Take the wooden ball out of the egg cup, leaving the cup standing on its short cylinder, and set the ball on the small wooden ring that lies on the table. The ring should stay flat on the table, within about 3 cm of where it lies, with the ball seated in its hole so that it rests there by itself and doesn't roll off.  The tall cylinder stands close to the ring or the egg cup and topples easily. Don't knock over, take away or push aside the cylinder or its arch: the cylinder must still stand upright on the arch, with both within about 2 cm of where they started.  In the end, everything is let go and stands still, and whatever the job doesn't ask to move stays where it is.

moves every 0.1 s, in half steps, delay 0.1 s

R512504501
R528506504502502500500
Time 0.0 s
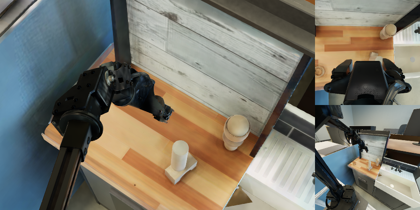C564 R500656325541588525421520559057

R555518505501512506500
R575528510501520510500
R599536509502538518500
R613542508502552524500
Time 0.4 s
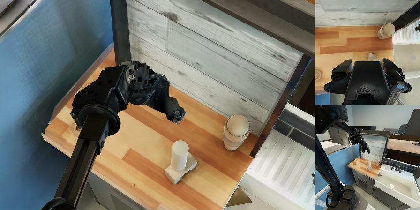C564 R506660327537590521425516564057

R621550508500560528500
R621558504499562530500
R614562500498552524500
R608564497500540518500
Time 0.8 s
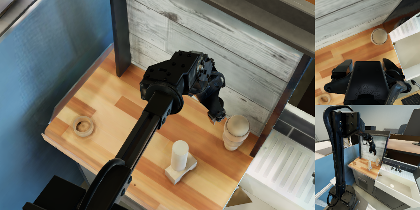C564 R527670332525596511450503587057

R584562495499526512500
R566558492499516506500
R541546492500508502500
R526534494
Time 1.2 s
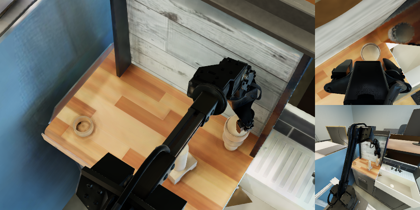C564 R537679332520598506460502592057

R518516496
R512504497
R512500497
R512500497
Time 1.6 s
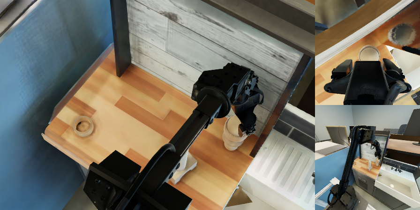C564 R538682331520598506461502592057

R514500497
R512500497
R510498497
R506500499
hold
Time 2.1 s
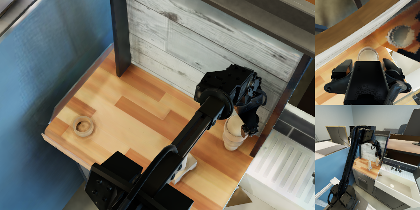C564 R539682331520598507462501593057

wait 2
R502510498
R504522498
R504530498498502500500
R502532496
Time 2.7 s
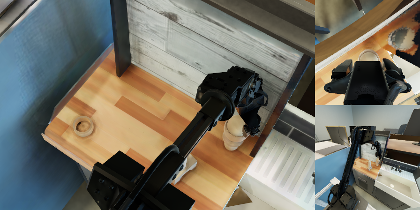C564 R540684332521597509462500593057

R499526494
R497520494
R500514496496502500500
R500508496
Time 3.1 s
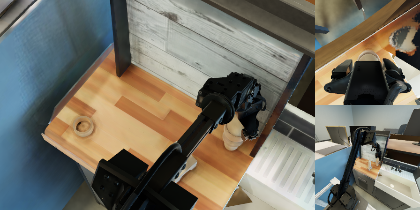C564 R540688332521597509462500592057

R500506496
hold
hold
hold
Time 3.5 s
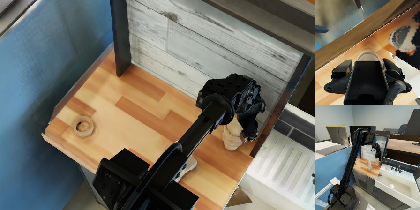C564 R540689332520598508463500593057

hold
hold
R498500500500500500472
R498500500500500500472
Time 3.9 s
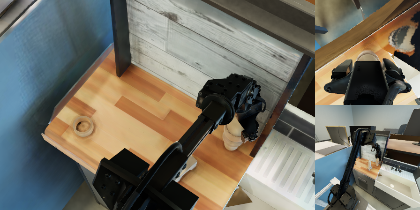C564 R540689331521598508463501593046

R500500498500500500484
R500500498500498500491
R498500500500498500491
R498500500500500500491
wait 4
R502478504502498500490
R503454508504498498490
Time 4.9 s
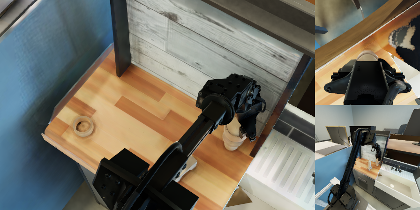C564 R540689331521598507463501593039

R497448508
R493440507
R459454512502494500490
R429466518502490502490
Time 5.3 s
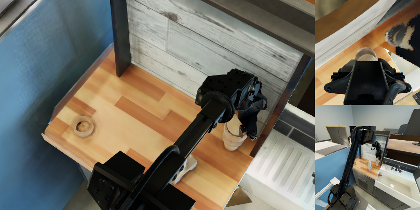C564 R540683330521598506464502593039

R398476525500474504490
R370490529497462506490
R358496532495452508490
R356500533493444511490
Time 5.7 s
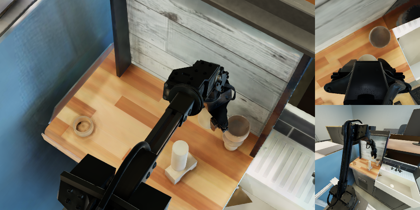C564 R523681333517598506450503587039

R354504533493440511490
R354508529493440513490
R354516525491444513490
R353520523491446511490
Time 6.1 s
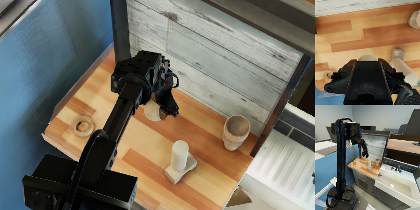C564 R498683338507600506422502563039

R357530520493458509490
R359538518493468507490
R383544514494480505490
R403544514498490502490
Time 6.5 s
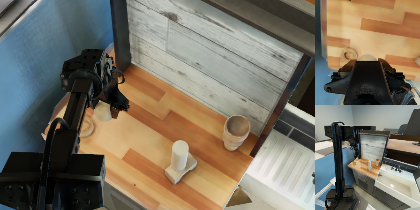C564 R474689340501600500409501541039

R437540511
R463534511
R481518508
R491504507
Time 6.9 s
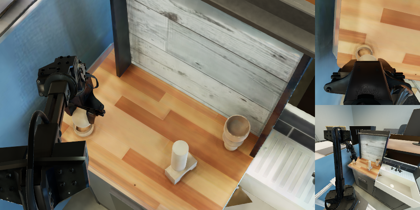C564 R464696340501600498408502538039

R493498509
R493498509
R493496509
R493496509
R495496506
R496498504
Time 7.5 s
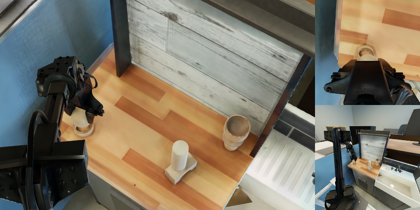C564 R464697341501600498408502538039

R496500502
R498500502
hold
hold
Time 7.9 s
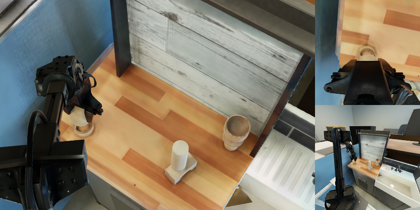C564 R463697341501600499408501538039

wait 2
R500512498
R497524494
R497532492498498500490
R497532490
R499528492
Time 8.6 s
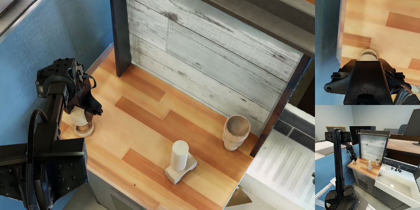C564 R463699342500600502408500539039

R501522490496498498490
R501516492
R501510494
R501506494
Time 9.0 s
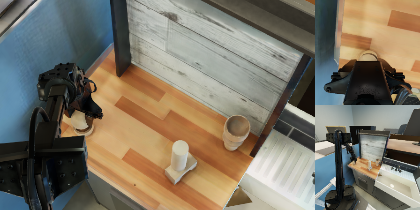C564 R463703342500600501408500538039

R501504494
R501504494
R502504496
hold
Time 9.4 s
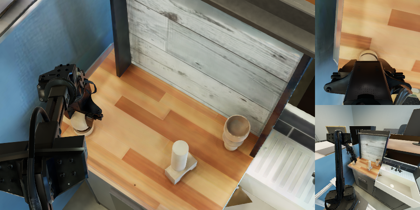C564 R463703341500600500408500538039

hold
R500500498498500500519
R500500498498500500519
R500500500500500500514
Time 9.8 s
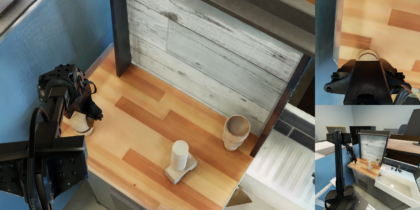C564 R463703341500600500408500538049

hold
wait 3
R500484502
R500468504502500500500
R500448504
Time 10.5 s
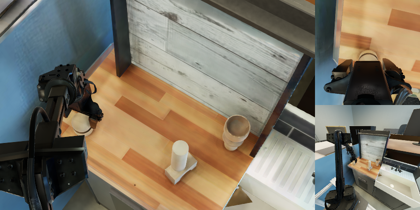C564 R463703341501600500408501538056

R500432504
R499420506
R500422504
R500438504
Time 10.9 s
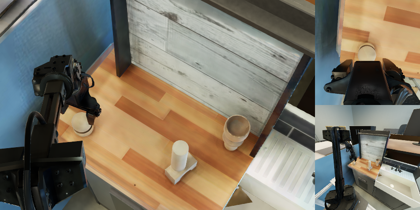C564 R463694340501600497408502538056

R501450508
R501468508
R499482506
R500488504
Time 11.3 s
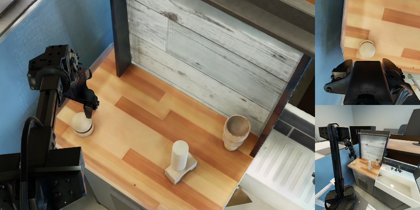C564 R463688340501600498408501538056

R500488504
R500488504
R500488504
R500490502
R500494502
hold
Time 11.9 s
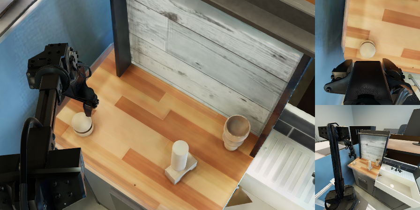C564 R462687340501600499408501538056

hold
hold
hold
hold
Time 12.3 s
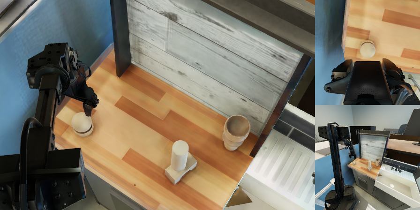C564 R462686340500600499408501538056

hold
hold
hold
hold
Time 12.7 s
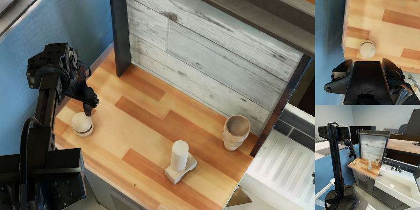C564 R462686340500600499408501538056

hold
hold
hold
hold
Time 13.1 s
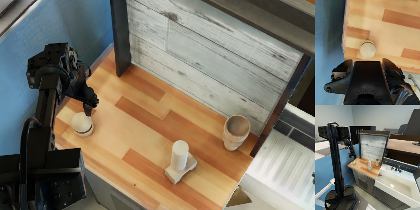C564 R462686340500600499408501538056

done
